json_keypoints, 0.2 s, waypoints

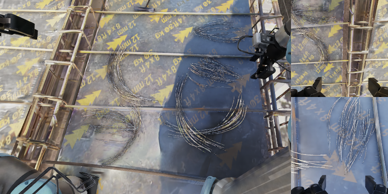R 542 -327 98, 2 14 -99, 100 -3 1, 75. L 370 366 423, 46 2 -89, 1 100 3, 87. Camera 79 1 767, 41 10 -91, 13 -99 -6
{"right": {"points": [540.2, -343.9, 216.6, 494.8, -325.5, 97.1, 590.1, -328.7, 98.4]}, "left": {"points": [315.0, 363.5, 529.3, 370.8, 419.4, 424.2, 369.6, 312.2, 421.2]}}

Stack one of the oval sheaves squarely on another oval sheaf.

{"right": {"points": [548.1, -343.0, 206.3, 501.0, -322.1, 87.8, 596.4, -329.9, 87.2]}}
